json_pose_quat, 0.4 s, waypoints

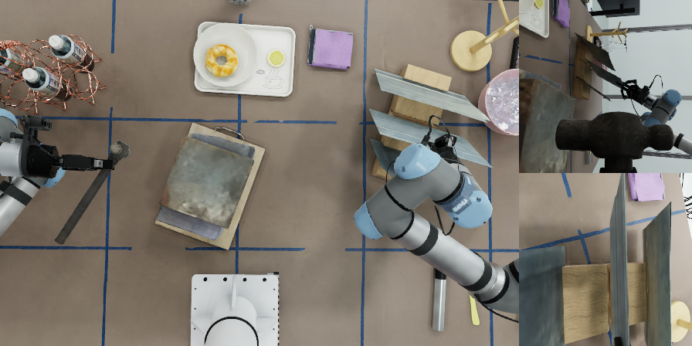R 495 -513 242, 49 -15 -86, 82 -25 52, 4. L 441 283 336, -5 -98 -18, -1 -18 98, 22. Camera 379 -41 1300, 4 -3 -100, 0 -100 2
{"right": {"position": [0.495, -0.513, 0.242], "rotation": [0.216, 0.774, 0.574, 0.158], "gripper": 0.004}, "left": {"position": [0.441, 0.283, 0.336], "rotation": [0.642, 0.766, -0.019, -0.015], "gripper": 0.022}}

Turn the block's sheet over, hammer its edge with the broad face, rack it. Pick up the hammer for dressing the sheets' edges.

{"right": {"position": [0.512, -0.520, 0.207], "rotation": [0.220, 0.773, 0.573, 0.161], "gripper": 0.000}, "left": {"gripper": 0.000}}
